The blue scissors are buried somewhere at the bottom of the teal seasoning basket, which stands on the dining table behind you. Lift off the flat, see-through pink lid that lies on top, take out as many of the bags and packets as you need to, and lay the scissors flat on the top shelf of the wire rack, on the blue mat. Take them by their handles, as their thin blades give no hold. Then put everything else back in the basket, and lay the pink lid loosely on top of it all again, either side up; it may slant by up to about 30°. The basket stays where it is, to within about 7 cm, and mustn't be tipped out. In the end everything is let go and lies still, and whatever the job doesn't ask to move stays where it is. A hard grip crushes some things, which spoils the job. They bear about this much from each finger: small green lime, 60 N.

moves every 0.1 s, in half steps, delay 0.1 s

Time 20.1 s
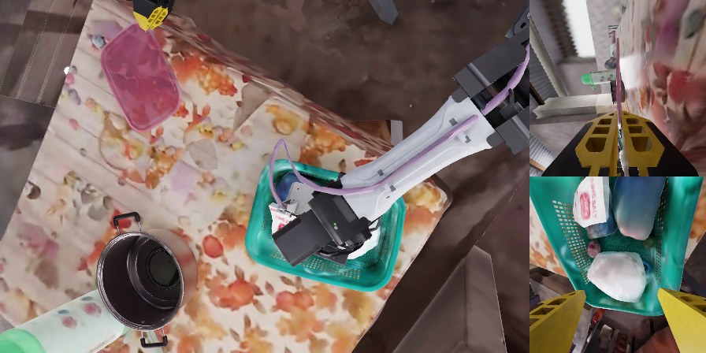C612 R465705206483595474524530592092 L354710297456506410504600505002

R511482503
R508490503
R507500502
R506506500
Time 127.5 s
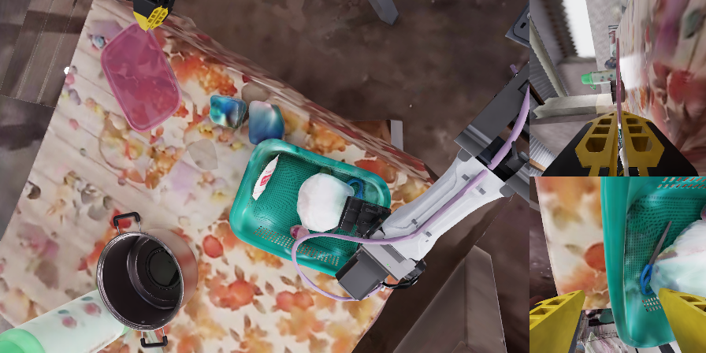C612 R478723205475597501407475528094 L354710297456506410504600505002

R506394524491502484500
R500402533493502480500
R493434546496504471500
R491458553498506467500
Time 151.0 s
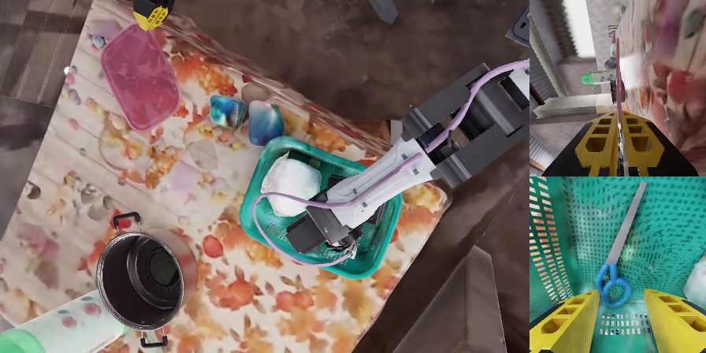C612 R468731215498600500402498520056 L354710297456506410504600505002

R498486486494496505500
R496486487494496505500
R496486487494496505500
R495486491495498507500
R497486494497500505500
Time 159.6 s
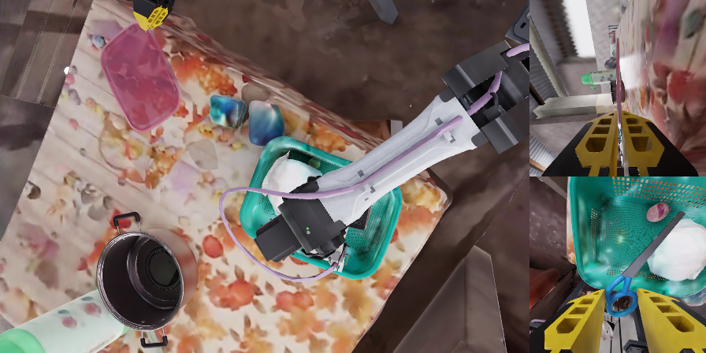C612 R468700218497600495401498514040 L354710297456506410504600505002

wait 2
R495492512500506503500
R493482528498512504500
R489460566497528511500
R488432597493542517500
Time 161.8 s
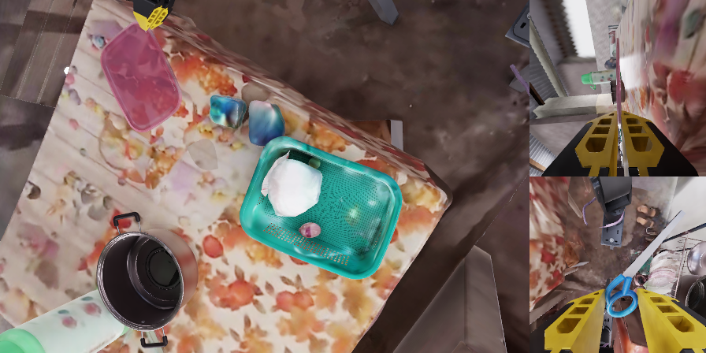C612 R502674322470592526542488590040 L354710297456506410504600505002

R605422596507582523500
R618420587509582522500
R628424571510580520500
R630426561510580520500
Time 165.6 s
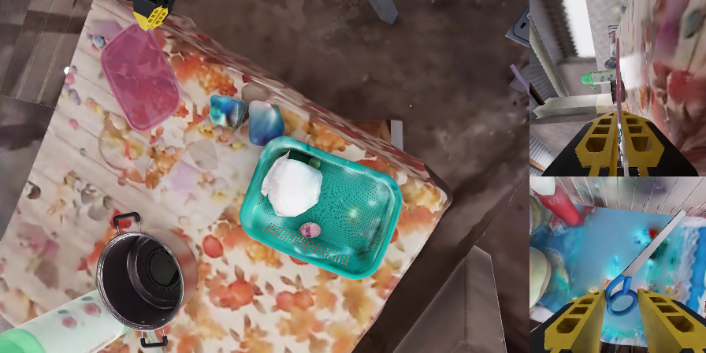C612 R602661392513587548596501473040 L354710297456506410504600505002

R512564535490504501500
R510556523492504500500
R509552516490506501500
R505552509490506501500
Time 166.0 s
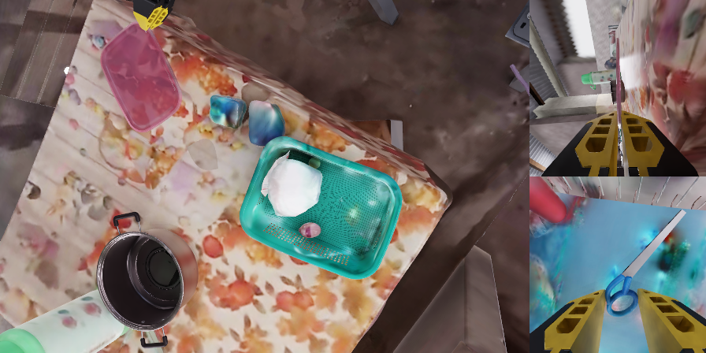C612 R604670398512589545596501473040 L354710297456506410504600505002

R501552504490504501500
R500546500490504501500
R500538500492504500500
R499536496490504501500
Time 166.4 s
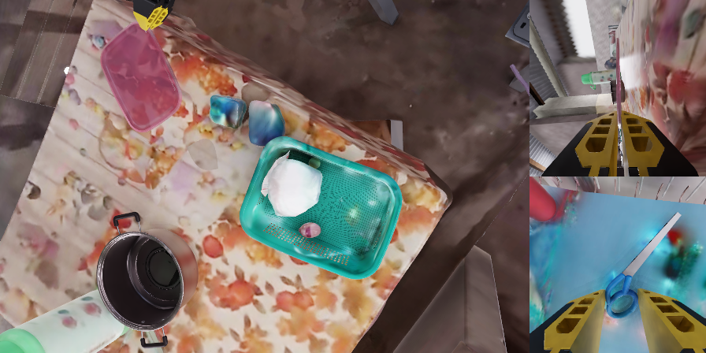C612 R605674400512589544596501473040 L354710297456506410504600505002

R498538491490504501500
R496536490489504502500
R495534488489504502500
R496532487489504502500
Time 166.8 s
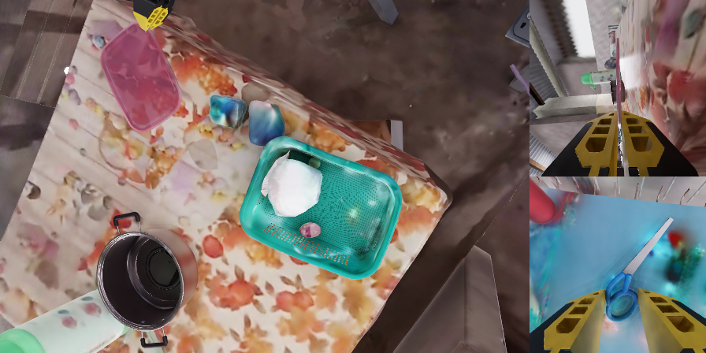C612 R605675401512588545596500473040 L354710297456506410504600505002

R496532487489504502500
R495532486489504502500
R495530486489504502500
R494526484489504502500
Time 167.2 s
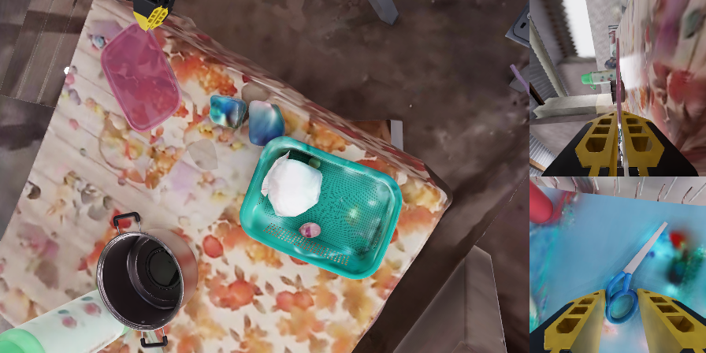C612 R605676401512588545596500473040 L354710297456506410504600505002

R494522481489504502500
R494520481489504502500
R494518481487504504500
R494518481487504504500
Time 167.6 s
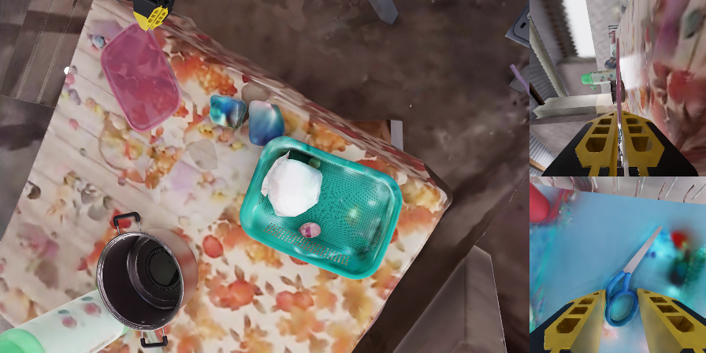C612 R605676401513588545596500473040 L354710297456506410504600505002

R494518481488504505500
R494518481488502505500
R494516484490502504500
R494516484490502504500
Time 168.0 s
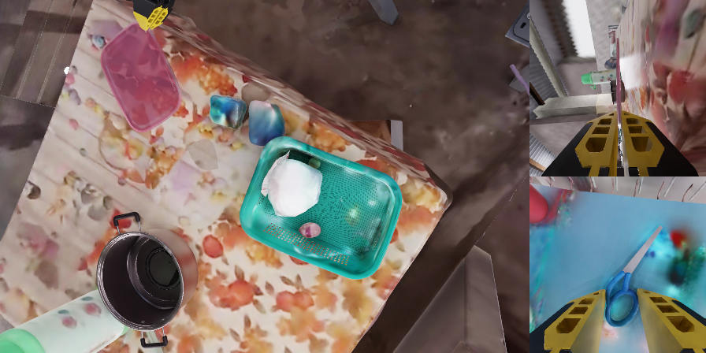C612 R605676401514588545596499472040 L354710297456506410504600505002

R495514486490500504514
R495514486493500504500
R498508491494500503505
R500506494
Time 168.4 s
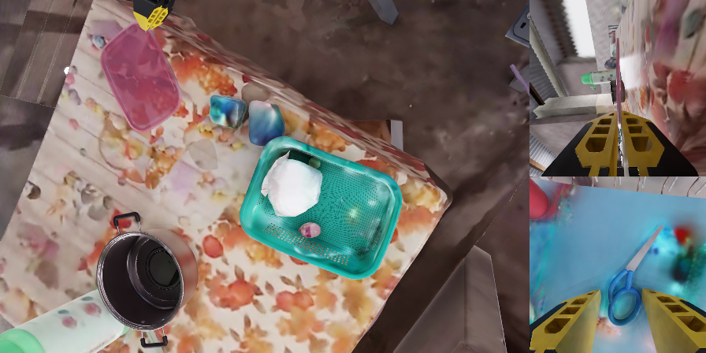C612 R604677401514589543596499472052 L354710297456506410504600505002

R500498497497500503507
R501492499500500503508
R503474500504500502510
R501458501509500498505
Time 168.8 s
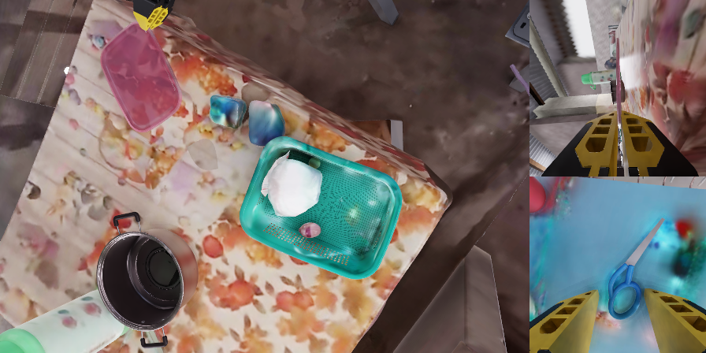C612 R603677399512591540596499471059 L354710297456506410504600505002

R499428490516500497506
R497398481522500494500
R490364458532498490507
R484330434537500488505
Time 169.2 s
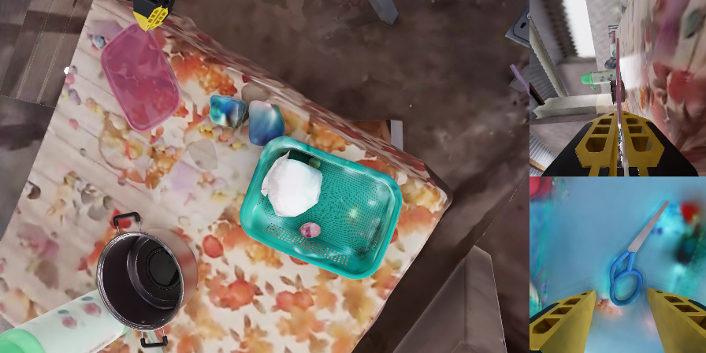C612 R601676395510593535596500471067 L354710297456506410504600505002

R461318417542496484506
R438330413542490484500
R392376422532474488500
R361412434526464490500
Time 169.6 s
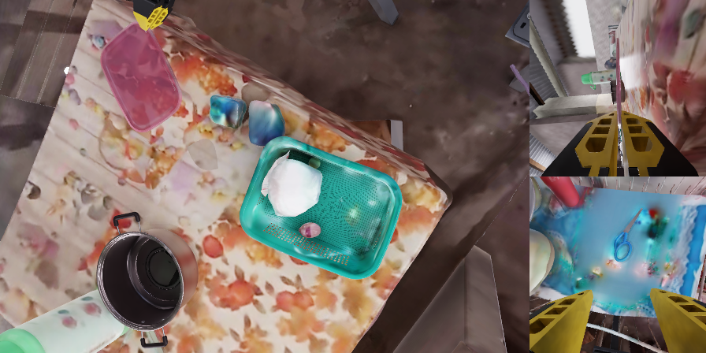C612 R593653377515588545596499472073 L354710297456506410504600505002

R322446439520446490500
R308466430519438488500
R318480411521434487500
R333488400523432487500
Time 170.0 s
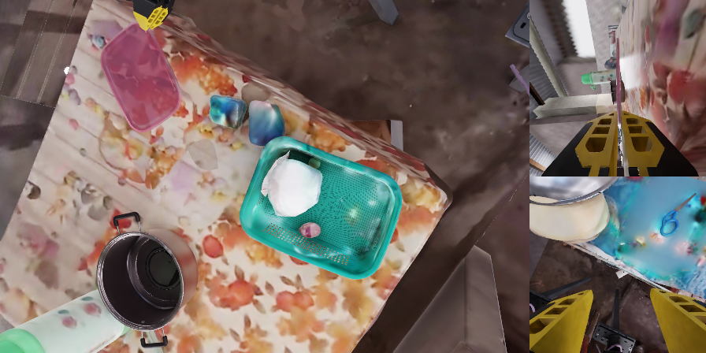C612 R564653364502589546600498499073 L354710297456506410504600505002

R356500409525428486500
R368508425523424487500
R375512453522420486500
R374514473521414487500
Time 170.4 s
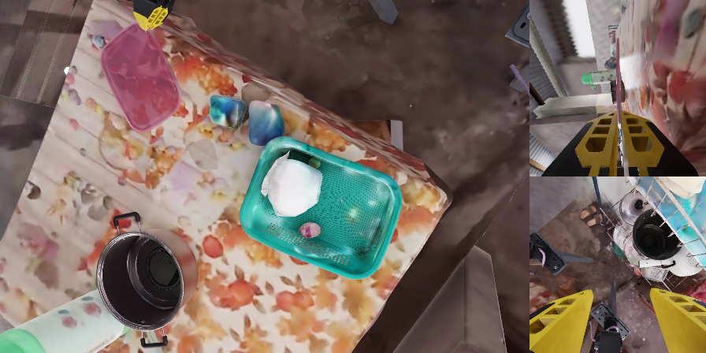C612 R539660343489590541592493539073 L354710297456506410504600505002

R374514482523412490500
R372514477525410491500
R373514466524406494500
R375512456524406497500
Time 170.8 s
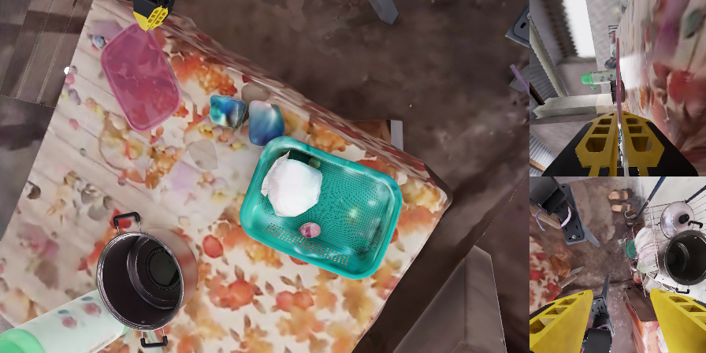C612 R520668333480593530562488578073 L354710297456506410504600505002

R383516447523406498500
R386518436521406503500
R389516427520404504500
R388514423519404507500
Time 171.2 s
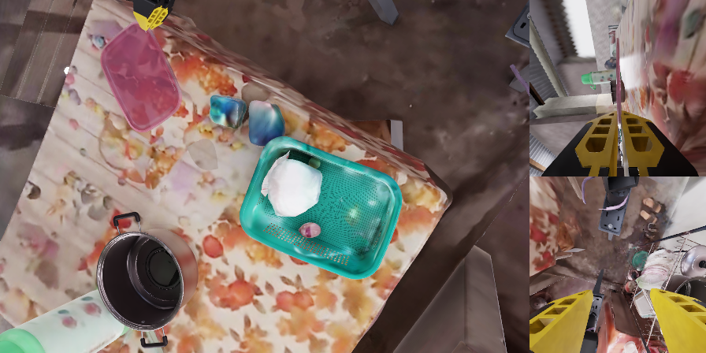C612 R504677317476596517508484598073 L354710297456506410504600505002

R368502428518404511500
R351492432516404515500
R316482439513406521506
R289466439508406530506
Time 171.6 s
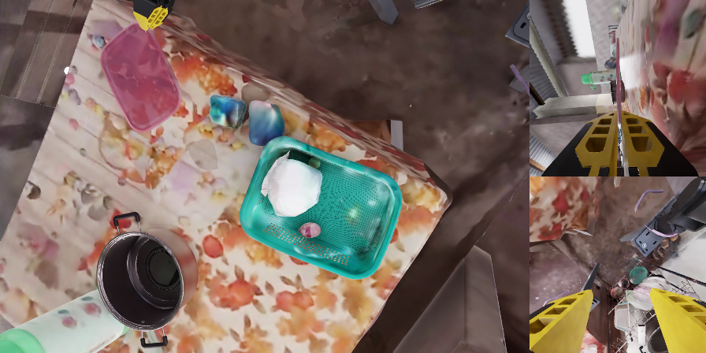C612 R491683305479597508465485592074 L354710297456506410504600505002

R275470425505408536506
R278480411502408536500
R292498391499408535500
R303508379497410535500
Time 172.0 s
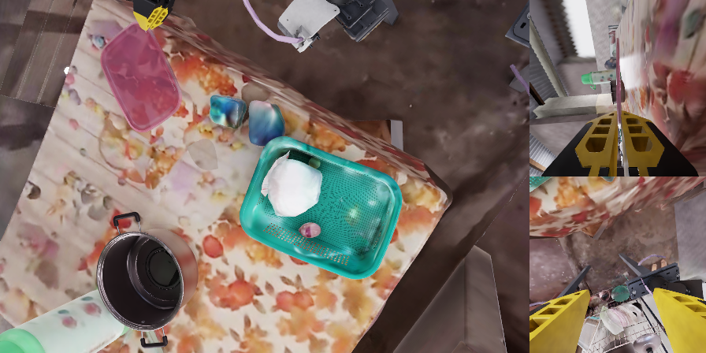C612 R458688291476597496425484564081 L354710297456506410504600505002

R320522366494412535500
R332530355494412535500
R356530358492420534506
R376528364491428535506
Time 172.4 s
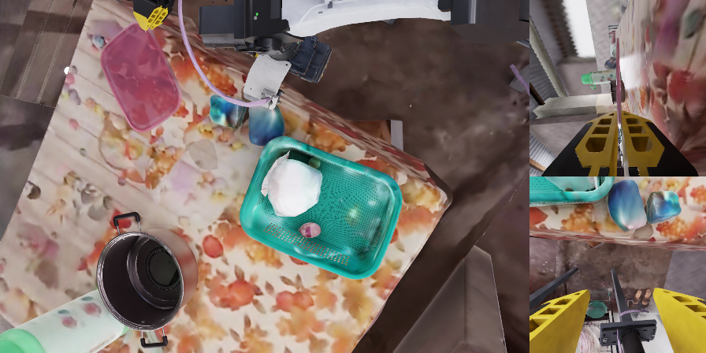C612 R436701271478596485406483528084 L354710297456506410504600505002

R407510396490444533500
R425494422490458531500
R439472453488472529500
R446460470490482528500
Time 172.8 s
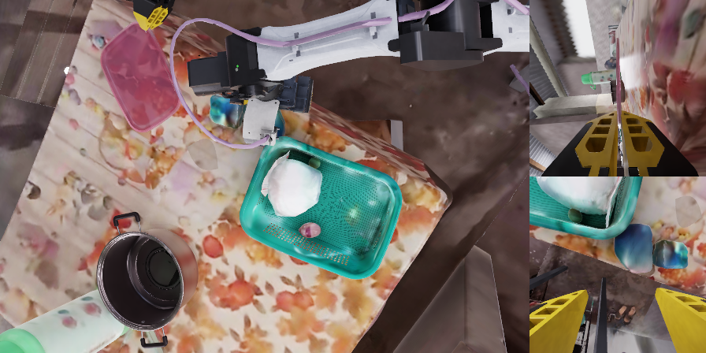C612 R430708259479596479402481509086 L354710297456506410504600505002

R456458478490488525500
R460460479490490525500
R460462479489492523500
R461462481490492522500
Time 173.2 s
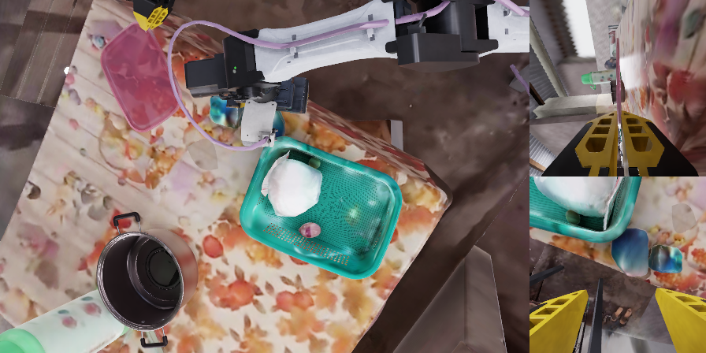C612 R428708258477595477403478506086 L354710297456506410504600505002

R466464483492494521500
R472470487493496517500
R485480492495498510500
R493486495
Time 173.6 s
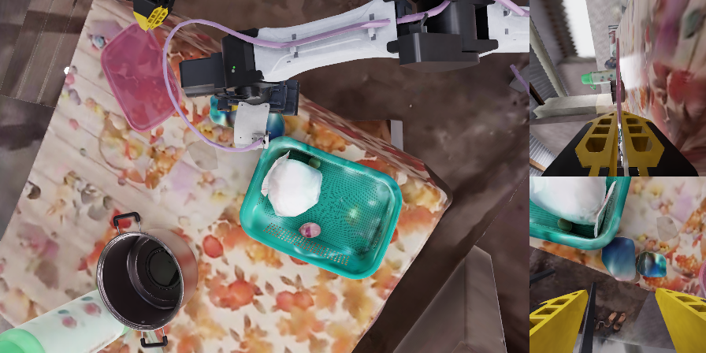C612 R424705257472592474404472504086 L354710297456506410504600505002

R497488500
R500492500
R501494501
R501496501
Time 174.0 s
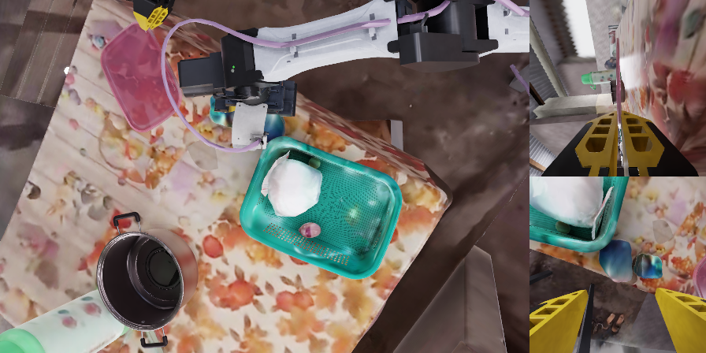C612 R423704256470591473405470504086 L354710297456506410504600505002

R501496501
R501496501
R501496501
R501496501
R501496501
R501496501
R501496501
R501496501
R501496501
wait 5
R496506498
R492514497
R482534492500498497500
R473552484500498494500
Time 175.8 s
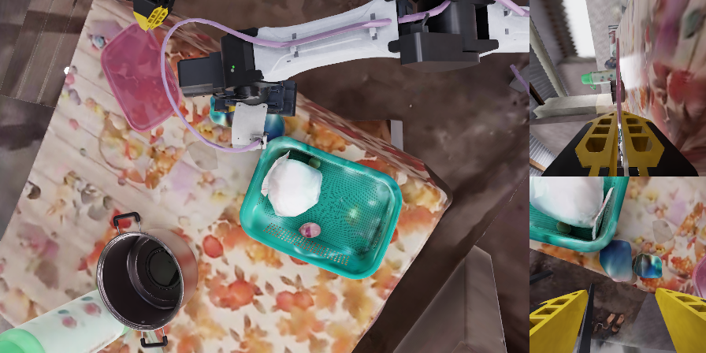C612 R423703256470591472405470504086 L354710297456506410504600505002

R469582480499496490500
R477620478500496482500
R494636481500496476500
R500628482500496479500
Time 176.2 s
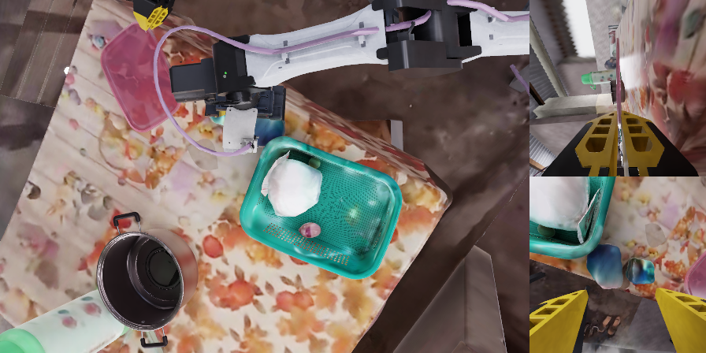C612 R417708254469591472405469503086 L354710297456506410504600505002

R503606479498498483500
R499590474498498489500
R497582470498498491500
R497580470498500491500
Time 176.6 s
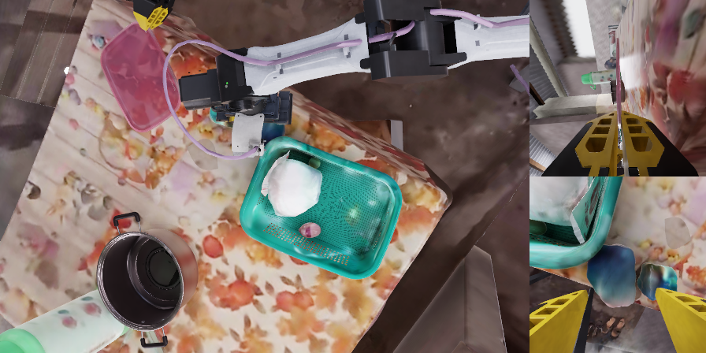C612 R418718252475593472403474502086 L354710297456506410504600505002

R500574476498500491500
R501568483498502491500
R502562490498502491500
R503558495498504491500
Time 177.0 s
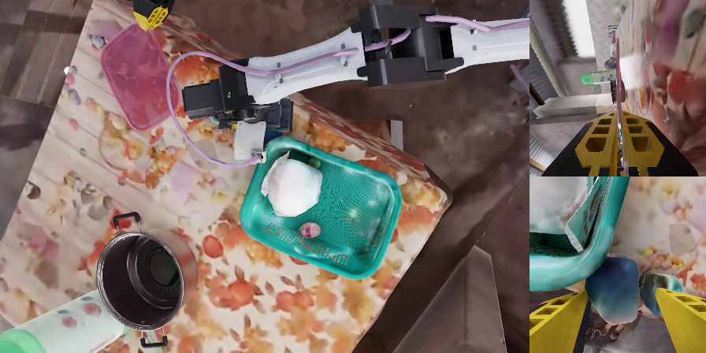C612 R417720249475593472403474500086 L354710297456506410504600505002

R503558495498502491500
R505560493499502490500
R506560495499502490500
R506556495499502490500
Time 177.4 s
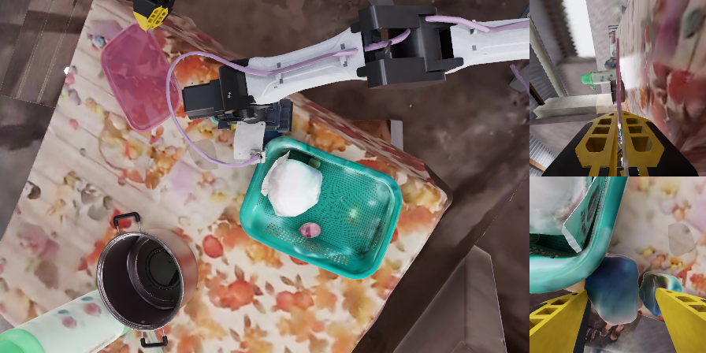C612 R417721248475592471403474501086 L354710297456506410504600505002

R504550496499500493500
R503546497500500494500
R503536500
R507510502
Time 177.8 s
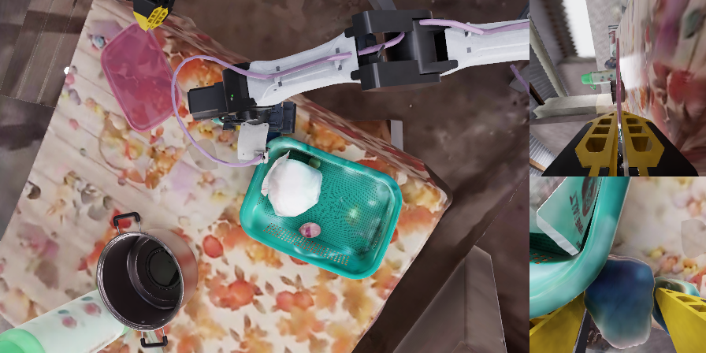C612 R417728248478593471403477502086 L354710297456506410504600505002

R503488503
R498482504
R500480503
R500480503
R500482503
R500482503
R500482503
R500482503
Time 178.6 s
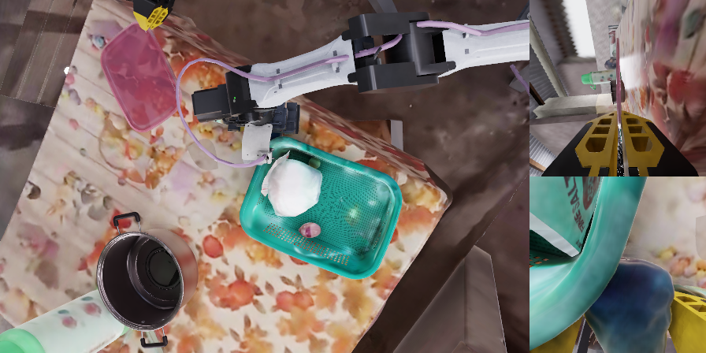C612 R418730247479593471402478501086 L354710297456506410504600505002

R498484504
R497488503
R499496501
hold
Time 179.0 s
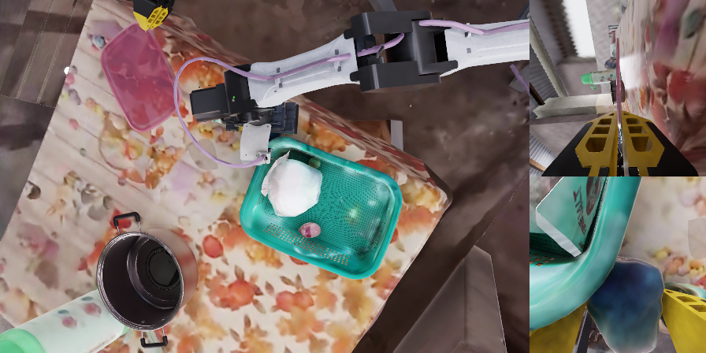C612 R418728247478593471403478501086 L354710297456506410504600505002

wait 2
R499502501500500500492
R499502501500500500492
R500502500500500500484
R500502500500500500484
